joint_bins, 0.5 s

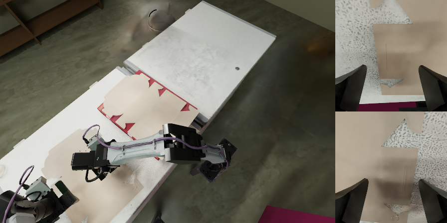R joints 48 127 103 -49 12 49, 324 120 34, 34 7 -94, -3 -100 -9, 83. L joints 21 108 77 -50 5 22, 327 352 42, 17 -2 -99, -4 -100 2, 85. Camera 90 18 777, 29 -31 -91, -72 -69 0

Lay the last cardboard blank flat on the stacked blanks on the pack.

128 128 129 127 127 129 246 128 128 128 128 129 129 251
